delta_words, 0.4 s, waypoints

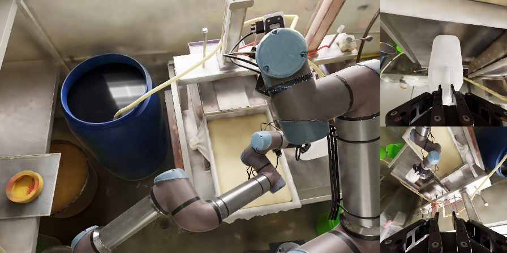R 234 521 459, 30 74 60, -89 0 45, 32. L 548 1036 464, 89 40 22, -24 1 97, 21. Camera 1248, 0 89 45, 100 0 0

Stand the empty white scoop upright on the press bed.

R right 0 close 1 L down 7 near 1 tipaway 0 close 21
